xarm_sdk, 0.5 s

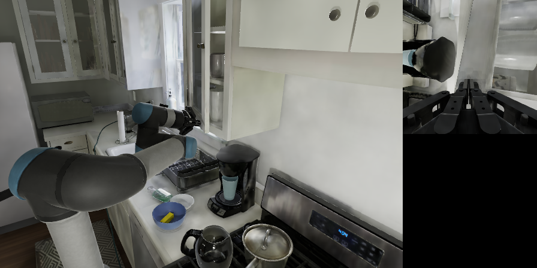R 405 -428 542, 21 -92 -35, 8 -34 94, 1. Camera -487 102 882, 79 -49 -35, -53 -85 0
arm.set_servo_cartesian([405.3, -428.3, 542.5, 110.2, 0.3, 12.8])
arm.set_gripper_position(13)

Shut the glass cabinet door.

arm.set_servo_cartesian([399.1, -456.1, 543.4, 110.3, 0.4, 11.8])
arm.set_gripper_position(0)
